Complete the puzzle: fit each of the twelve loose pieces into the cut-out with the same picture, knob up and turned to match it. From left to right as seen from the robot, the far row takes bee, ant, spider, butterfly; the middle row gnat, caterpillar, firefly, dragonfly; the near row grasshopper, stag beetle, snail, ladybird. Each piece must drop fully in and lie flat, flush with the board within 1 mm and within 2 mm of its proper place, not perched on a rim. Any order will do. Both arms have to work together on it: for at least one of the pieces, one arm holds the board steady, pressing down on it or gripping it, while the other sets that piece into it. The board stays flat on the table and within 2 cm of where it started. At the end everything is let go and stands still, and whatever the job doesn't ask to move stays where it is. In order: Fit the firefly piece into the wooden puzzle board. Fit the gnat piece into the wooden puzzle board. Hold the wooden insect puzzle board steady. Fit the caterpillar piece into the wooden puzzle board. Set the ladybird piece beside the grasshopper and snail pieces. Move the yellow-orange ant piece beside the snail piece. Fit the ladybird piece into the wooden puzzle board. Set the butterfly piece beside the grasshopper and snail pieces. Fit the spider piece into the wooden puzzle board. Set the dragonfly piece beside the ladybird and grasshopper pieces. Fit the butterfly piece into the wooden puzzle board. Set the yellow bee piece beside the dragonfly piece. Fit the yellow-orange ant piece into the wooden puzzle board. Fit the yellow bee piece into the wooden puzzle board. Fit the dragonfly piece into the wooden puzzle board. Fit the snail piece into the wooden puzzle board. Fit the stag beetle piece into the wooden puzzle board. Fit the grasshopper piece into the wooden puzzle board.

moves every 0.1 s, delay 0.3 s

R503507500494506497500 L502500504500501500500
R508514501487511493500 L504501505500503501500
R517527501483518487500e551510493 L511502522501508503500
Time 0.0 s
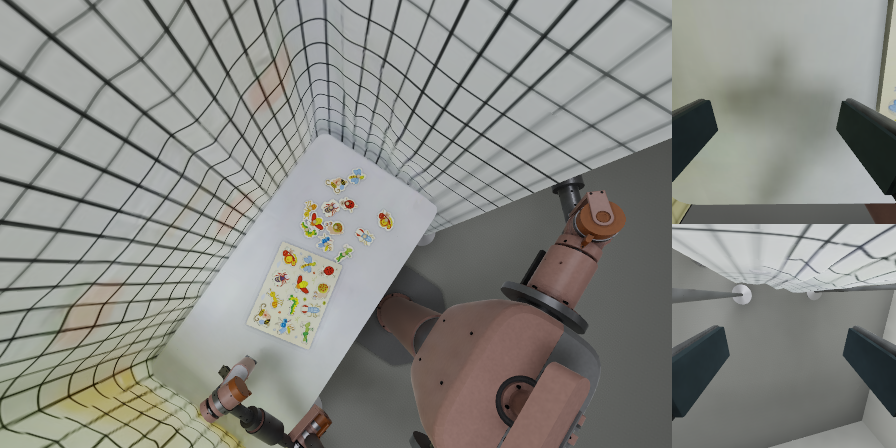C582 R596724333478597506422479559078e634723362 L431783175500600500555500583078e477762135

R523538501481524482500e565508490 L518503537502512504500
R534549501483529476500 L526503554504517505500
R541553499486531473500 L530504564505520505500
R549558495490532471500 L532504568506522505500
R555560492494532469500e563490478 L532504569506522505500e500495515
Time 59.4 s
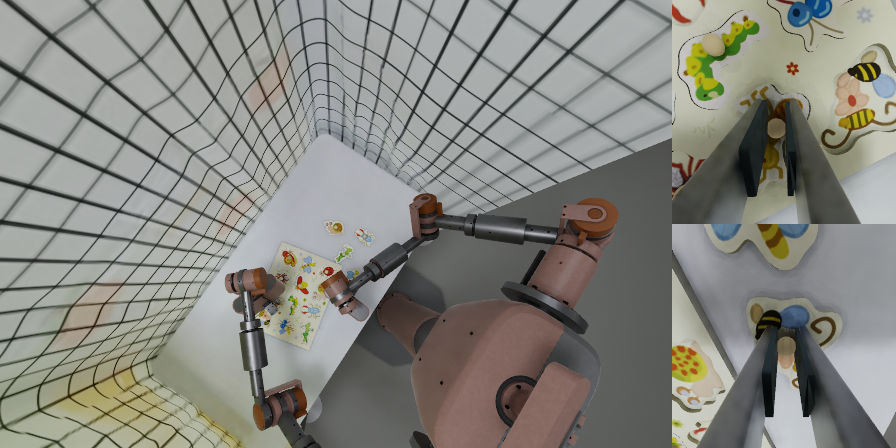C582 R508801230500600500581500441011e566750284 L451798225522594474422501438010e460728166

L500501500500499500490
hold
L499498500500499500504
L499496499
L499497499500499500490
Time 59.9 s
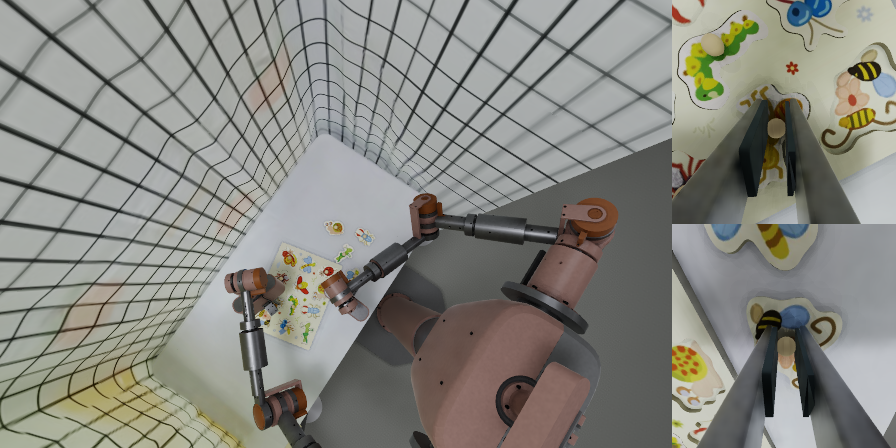C582 R508801230500600500581500441011e566750284 L451798225522594474422501438010e460728166

hold
L500503500500500500504
L500506500
L500504500500500500490
hold
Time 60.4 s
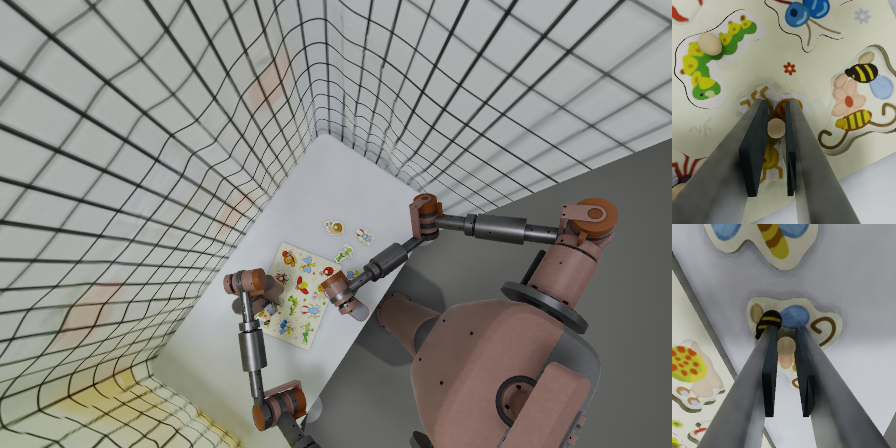C582 R508801230500600500581500441011e566750284 L451798225522594474423501437010e459728166

L500501500500500500504
hold
R500496500500500500540 L500497500500500500540
R500493500500499500540 L500493500500500500540
R500485502500499500540 L502486500500500500540
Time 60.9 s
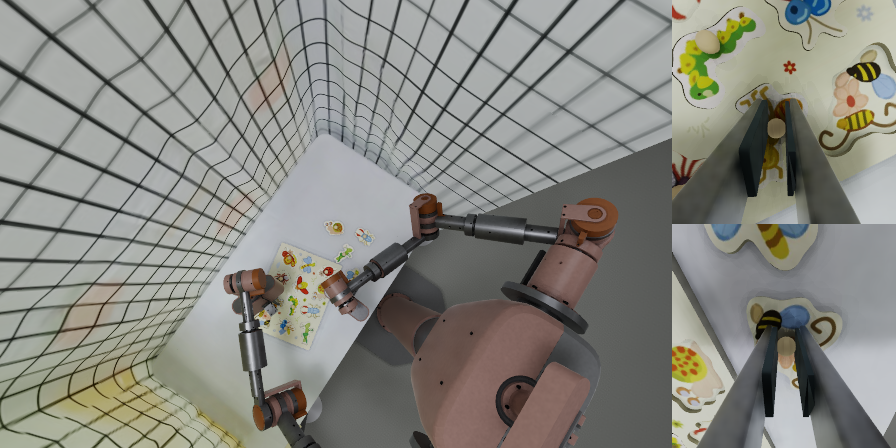C582 R508801230500600500581500441011e566749284 L451799225522594474423501437010e459728166

R500477504500500500529 L505481501500500501528
R498480519500513500516 L520487502501499501514
R496487534500526500500 L534493503503498502500
R495491554500534500500 L553497505504498503500
R495492566499540500500e528528471 L567500506504498503500e525537495
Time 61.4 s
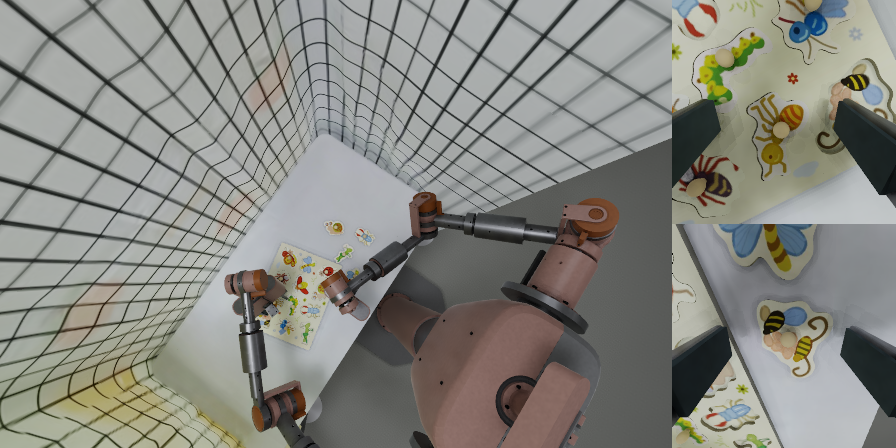C582 R509795232500600500579500438076e566749284 L453794225522594474424500436075e460729165

R496493573498539500500e519517479 L573501506505499503500e532539500
R497493574498537500500 L575500506505498503500
R496493575498534500500 L571500506505498503500
R495492577499531500500 L566500506505499503500
R495492577499528500500 L549503504503500503500
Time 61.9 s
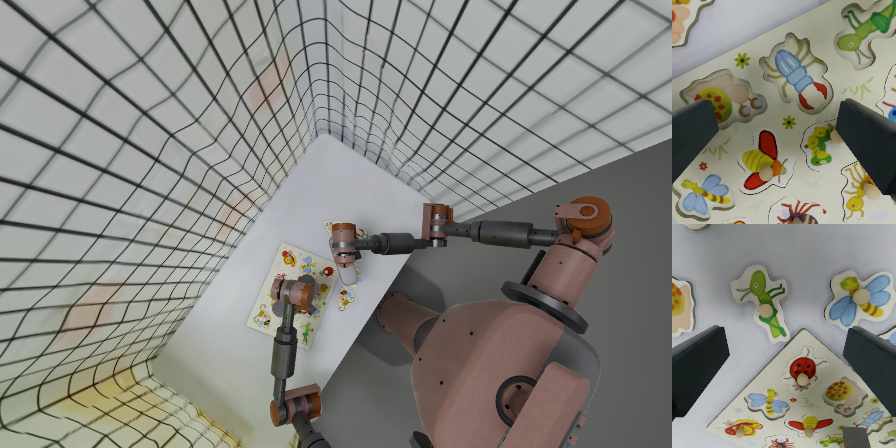C582 R506790265500600501526501404078e574757278 L483793228517597482428500430077e469743163

R494492577499527500500 L534505502502500502500e526515505
R494492576499525500500 L517508501e520513501
R495492574499524501500 L507511501
R495493563499519501500 L502509500
R496494553499515500500 L500505499
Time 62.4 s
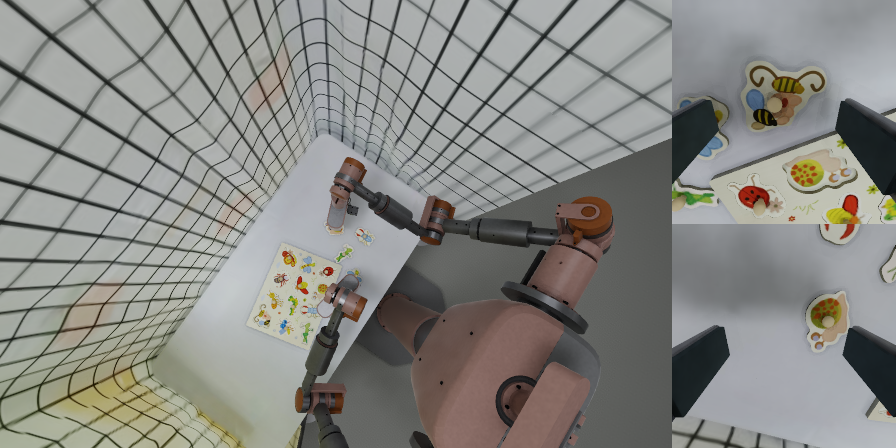C582 R503786304501600500474501403078e570752281 L508794230513598488430500428077e482753165

R498496532500509500500 L500502499
R498498515500504500500 Le508504501
R499499505 Le507504501
hold
hold
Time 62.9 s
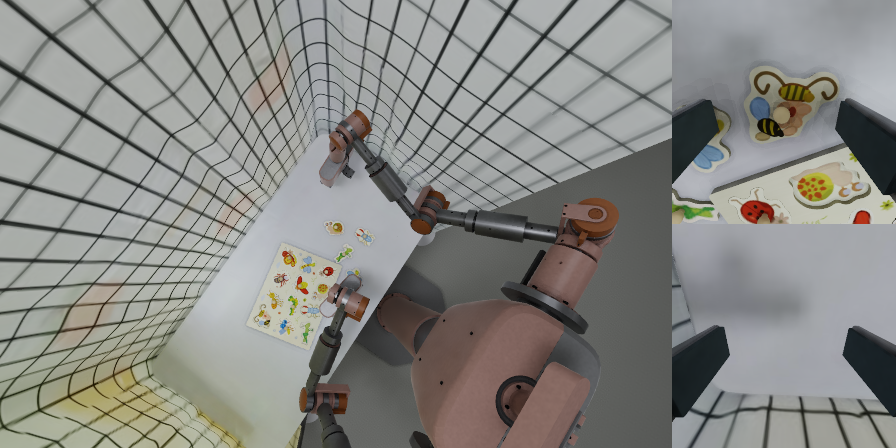C582 R501783333500600501448501415078e562741288 L509797230512599489430500429077e485755165

hold
hold
L500506499500500500460
L500511498500500500460
L500508498500500500460
L499504499500500500465
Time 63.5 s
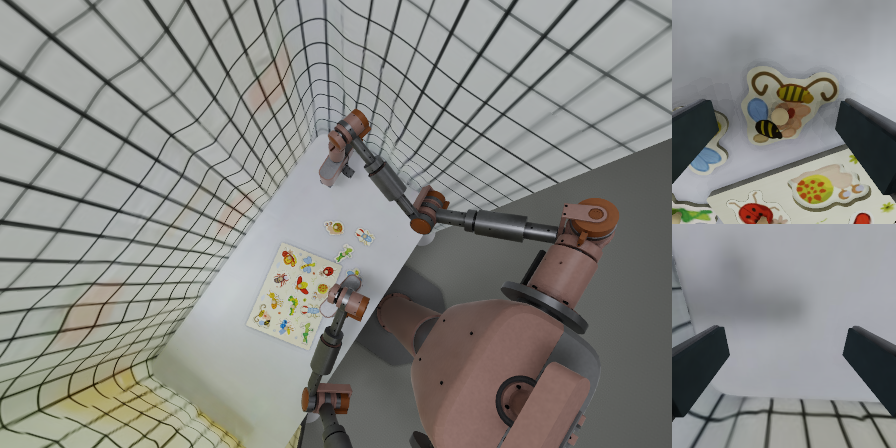C582 R501784333501600500448501415078e561741288 L510798230513599489430501429058e486756164

L500502500500500500480
L500501500500500500495e506503501
L500497500e507503502
L500493500
L500486500500499500490
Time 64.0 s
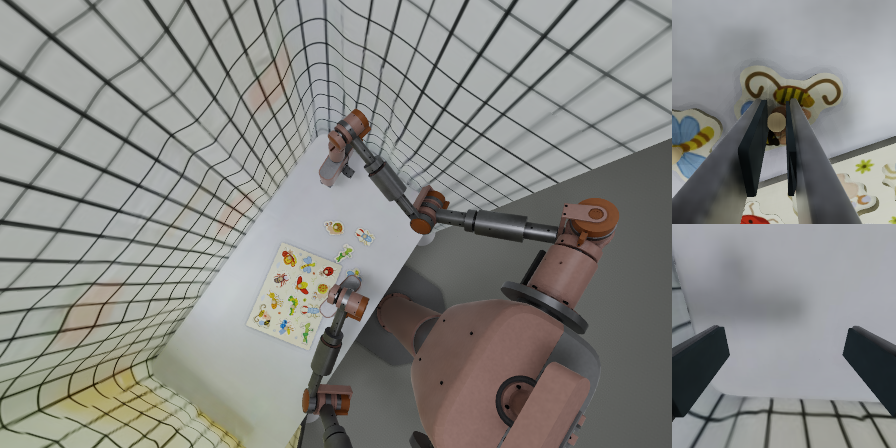C582 R501784333501600500448501415078e561741288 L509800230513599489430501428011e487757163

L498480500500497500490
L492484499500487500490
L485491497500478500490
L477496495500467499490
L471500493500458500490
